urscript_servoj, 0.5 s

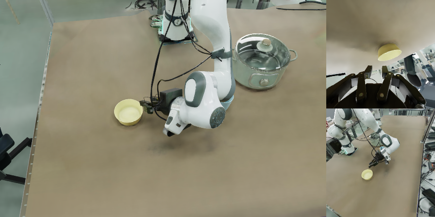R joints 9 47 -16 -86 -27 88 -17, 500 -197 96, -65 -54 -54, 48 -84 26, 32. Camera 1159 -229 989, -57 8 -82, 14 99 0
servoj([0.1586, 0.8239, -0.2735, -1.5057, -0.4642, 1.5373, -0.2924])
rq_move(126)

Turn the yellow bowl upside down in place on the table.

servoj([0.1514, 0.8580, -0.2725, -1.4653, -0.4638, 1.5283, -0.2982])
